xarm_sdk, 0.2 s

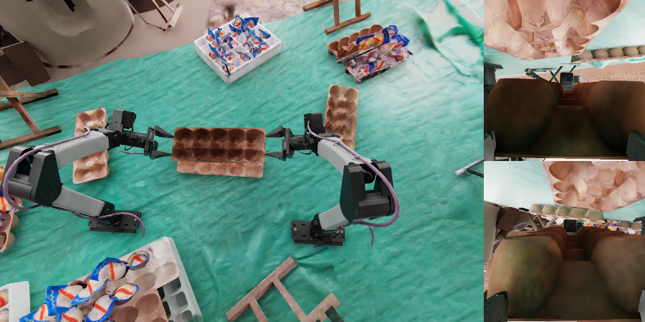R 299 -194 149, 6 92 -39, -99 -1 -16, 70. L 286 195 133, 5 -91 -41, 99 0 12, 70. Camera -67 -127 888, 37 4 -93, 6 -100 -2
right.set_servo_cartesian([298.7, -194.1, 149.0, -157.3, 65.2, -68.8])
right.set_gripper_position(662)
left.set_servo_cartesian([285.9, 194.6, 132.8, 164.1, 64.6, 75.7])
left.set_gripper_position(666)

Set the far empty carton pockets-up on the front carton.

right.set_servo_cartesian([281.9, -174.7, 148.0, -176.9, 62.7, -83.7])
right.set_gripper_position(667)
left.set_servo_cartesian([274.4, 175.8, 144.4, 178.0, 61.9, 86.2])
left.set_gripper_position(667)
